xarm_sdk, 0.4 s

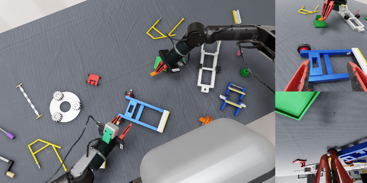R 441 -139 82, -7 57 -82, -100 1 9, 5. L 301 87 134, 45 -82 -37, -84 -52 14, 46. Camera 217 68 923, 21 -10 -97, -44 -90 0
right.set_servo_cartesian([441.4, -138.8, 81.8, 173.8, 34.5, -94.3])
right.set_gripper_position(46)
left.set_servo_cartesian([301.4, 87.2, 133.9, 159.1, -66.6, -38.7])
left.set_gripper_position(434)

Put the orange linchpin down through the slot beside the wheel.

right.set_servo_cartesian([441.9, -118.4, 104.9, 173.5, 37.1, -91.4])
right.set_gripper_position(0)
left.set_servo_cartesian([303.3, 99.5, 153.5, 156.6, -69.7, -37.3])
